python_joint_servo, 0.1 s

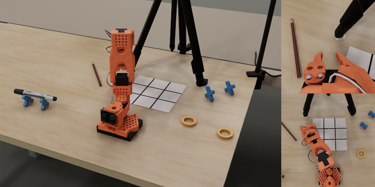R joints -26 0 46 1 90, 230 122 42, 61 31 -73, 40 -91 -5, 26. Camera -677 -368 565, 78 36 -51, 42 -91 0
arm.servo_j([-0.457, 0.001, 0.805, 0.021, 1.563])
arm.gripper.move(0.026)

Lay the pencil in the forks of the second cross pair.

arm.servo_j([-0.576, 0.067, 0.639, 0.174, 1.553])
arm.gripper.move(0.025)
